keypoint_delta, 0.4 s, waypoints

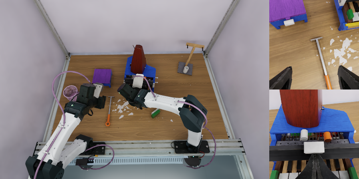R 20 793 496, 14 46 88, 99 -1 -15, 0. L -206 786 394, 17 77 61, 96 0 -27, 60. Camera 968, -1 87 50, 100 1 0

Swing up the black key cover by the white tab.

R505477531491517490491517491 L500500500495500501504500499
